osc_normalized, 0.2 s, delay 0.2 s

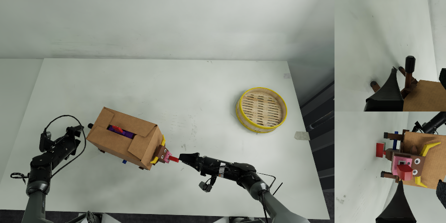R 231 -68 164, 29 92 -27, -1 29 96, 50. L 328 362 139, 73 -11 -67, 60 -37 71, 66. Camera 62 -21 943, 42 2 -91, 2 -100 -2

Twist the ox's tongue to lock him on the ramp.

[-0.012, -0.034, 0.014, -0.009, 0.000, -0.002, -0.01, 0.000, 0.003, 0.000, 0.000, 0.000, 0.000, -0.32]
